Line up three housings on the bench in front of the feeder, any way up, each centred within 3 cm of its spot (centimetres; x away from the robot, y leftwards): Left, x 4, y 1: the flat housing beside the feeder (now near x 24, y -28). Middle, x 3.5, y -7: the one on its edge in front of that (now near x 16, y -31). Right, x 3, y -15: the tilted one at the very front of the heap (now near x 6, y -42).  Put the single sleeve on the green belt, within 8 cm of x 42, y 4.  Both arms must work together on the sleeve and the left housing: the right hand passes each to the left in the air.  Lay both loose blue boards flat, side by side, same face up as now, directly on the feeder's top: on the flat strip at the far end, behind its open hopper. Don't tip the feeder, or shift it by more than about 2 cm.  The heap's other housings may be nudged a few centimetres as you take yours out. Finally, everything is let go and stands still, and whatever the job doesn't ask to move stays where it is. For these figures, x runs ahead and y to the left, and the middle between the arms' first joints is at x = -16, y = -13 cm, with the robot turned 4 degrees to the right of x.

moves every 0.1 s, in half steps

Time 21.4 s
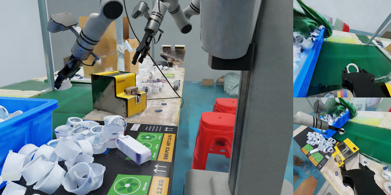C515 R488525473463586464458519589062e548479537 L426539427441572536532479593045e497438369

R468542532515512487500 L490560501480496501490
R470542534513512487500 L494556500480496501490
R470546538513514487500 L498556502478498501490
R469548540515514487500 L500556506478500501490
R481528521509508491500 L500534506488500501490
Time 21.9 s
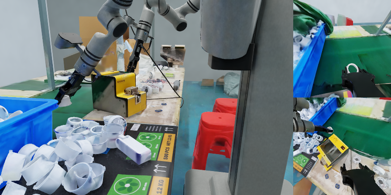C515 R480536483470593480471511595062e541477533 L425553427439577521531498595045e496450380

R481526519507506492500 L500540506
R478538527511510487500 L496558498e523566511
R476538530513512489500 L506568502498500500490e529574512
R481526517508508493500 L508550501
R487526511506506494500 L504522504
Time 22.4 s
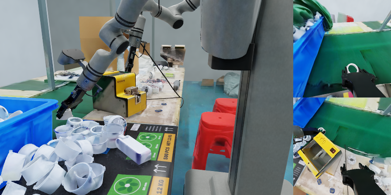C515 R475545490477597491481505598062e536474529 L425565427439577520531500595045e500462384

R488528507506506494500 L500504502
R490526503506504496500
R494522500504502496500 Le511516487
R494518500504502496500 Le515520485
R496514500 L502504496504496498490
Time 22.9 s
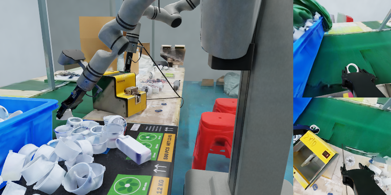C515 R473551492481598495485502599062e532473524 L425566427439576520531500595045e502465382

R496510498502500498500e490490499
R496512502502502498500e490488499
R492508503502502500500
R496510504504502498500 Le510512493
R498508500 Le512514493
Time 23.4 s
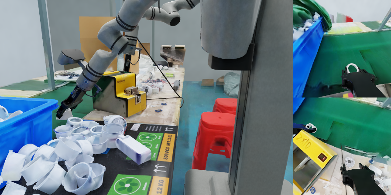C515 R472553493483599498487500599062e531471523 L425565428439576521532500595045e503466382

R500504496 L502502496
hold
hold
hold
R498522496 L500508500
R494542496 L500516500
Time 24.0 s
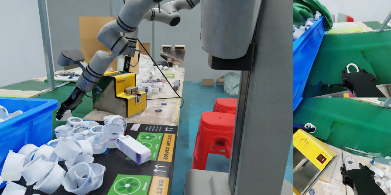C515 R472556493483599498487500599062e531471522 L425567427439576520531500595045e504467382

R494546496 L502518502
R494542494 L502516504
R494532496 L502514502
R496522496 L502512502
R498512496 L502508502
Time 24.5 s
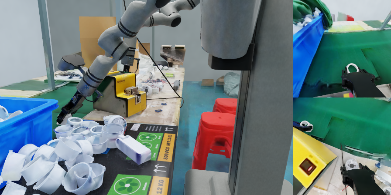C515 R470565492483599498487500599062e530473518 L425570427439576520531499595045e505469384

R500508496e494492502 L500506502
R500504498500500500477e494492506 L500504502500500500519
R496500502500500500477 L500502502500500500519
R496498502500500500486 L500500504500500500514
R498500502500500500490
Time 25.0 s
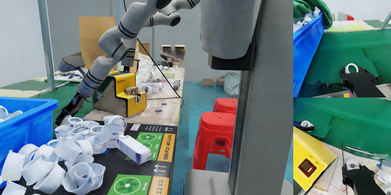C515 R470566492483599498486500599050e530472518 L425571427439577520530500595062e505470385

R500500502500500500490 L500498504
R500500502500502500490 L500498504
L498498504
R500464502498500502490 L498464502
R502430502496498502490 L498428502
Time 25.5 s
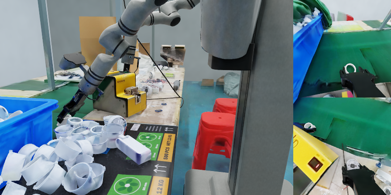C515 R471561491482598496486501599050e531472521 L426566428440577521531499595062e504466382

R514410497488494507490 L492408497510500493500
R531404486481492511490 L489408491519500485500e470408446
R550414473479492511490 L490404495525502480500e471390460
R560424464479492511490 L496406500531500478500
R565428454479492511490 L507402508535498476500e508450445
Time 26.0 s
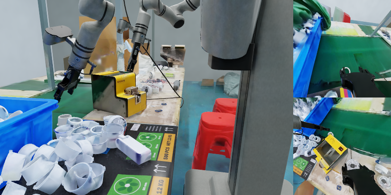C515 R481537481473593477477517596050e539473536 L427546428452581534534481592062e498447371

R565428456479492511490 L519398513538496471500e528484430
R556438462483492509490 L531418514538496473500e530500440
R544450471484494507490 L535454508527496478500
R540454471485494509490 L538476506519500481500
R527472484490496505490 L518480505513500489500
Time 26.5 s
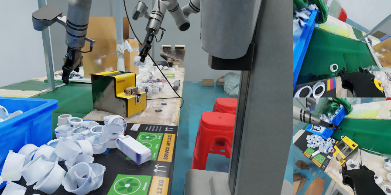C515 R493523471467586460468529590050e548477541 L434531431467577554527453584062e504446360

R527472484484494507490 L530482506515500487500
R535460478477490514490 L551470517523502480500
R529472484483494509490 L539478510517500485500
R516484493482494507490 L541482509515500487500
R513484491477490512490 L557476518521502483500
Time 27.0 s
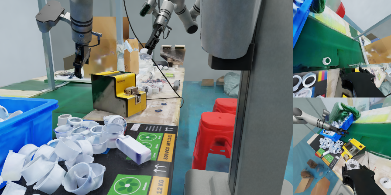C515 R499515466463574444457540581050e561480546 L445525435478571567521436574062e508448355

R514488497481496509490e573518507 L551480513519502485500e525526482
R512488497481496509490 L551482511517502485500e527528482
R513484491477492512490 L563482516519502483500
R512488495478494507490 L561482516519502483500
R512488497476494508490 L559480514521502483500
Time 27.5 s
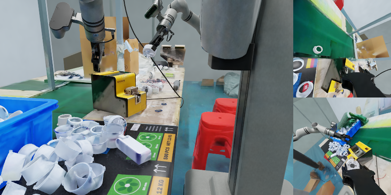C515 R502512464461558428445548568050e578483547 L459519439489560579512422561062e514454350

R512486495475492512490 L563478518523502480500
R510490499480496507490 L553486515517502483500
R508488497478494507490 L553484513519502485500
R510486495473490512490 L561478516525502480500e536542496
R508490497476496506490 L551488511519502483500e528538500
